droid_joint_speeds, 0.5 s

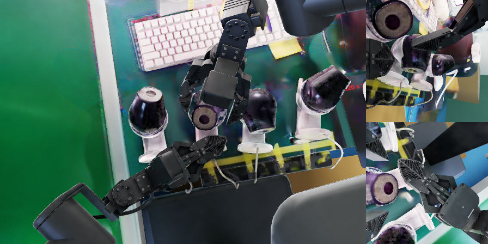R joints 82 -160 -56 -97 -32 -5 55, 285 48 122, -44 22 -87, 45 89 0, 82. L joints 24 57 -32 -126 15 2 -18, 226 25 93, 33 -86 -38, -94 -35 0, 0. Camera 153 116 832, 17 -3 -98, -16 -99 0

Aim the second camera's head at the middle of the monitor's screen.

[0.07, 0.04, -0.05, -0.01, 0.05, 0.02, 0.01, 0.44, -0.01, -0.05, -0.03, 0.17, -0.04, -0.14, -0.04, 1.00]
